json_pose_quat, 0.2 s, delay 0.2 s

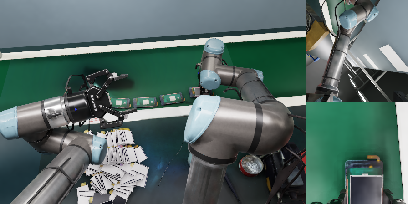R 701 -326 18, 0 0 -100, -100 10 0, 55. L 422 -5 472, 21 -98 0, 75 16 64, 88. Camera 63 -22 1000, 52 -5 -85, -10 -99 0
{"right": {"position": [0.701, -0.326, 0.018], "rotation": [0.002, 0.672, -0.740, -0.002], "gripper": 0.055}, "left": {"position": [0.422, -0.005, 0.472], "rotation": [0.668, 0.608, 0.363, -0.230], "gripper": 0.088}}

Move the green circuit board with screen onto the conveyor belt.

{"right": {"position": [0.701, -0.328, 0.017], "rotation": [0.002, 0.673, -0.740, -0.001], "gripper": 0.068}, "left": {"gripper": 0.087}}
